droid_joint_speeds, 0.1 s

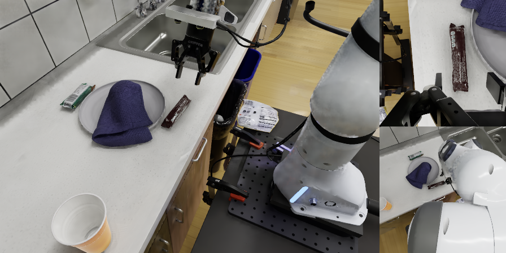R joints -20 -4 -11 -146 32 124 40, 377 -115 185, 5 49 -87, 100 -8 1, 60. Camera 129 420 625, 28 -61 -74, -91 -41 0

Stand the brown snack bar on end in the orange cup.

[0.01, 0.08, 0.01, 0.01, 0.01, 0.04, -0.03, 0.32]
